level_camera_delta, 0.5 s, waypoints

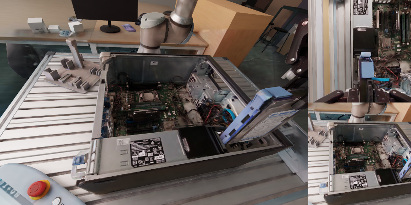R 231 105 131, 1 100 -2, -18 2 98, 22. Camera 410, 10 75 66, 99 -13 0

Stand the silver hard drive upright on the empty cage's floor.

R502502502499500503478
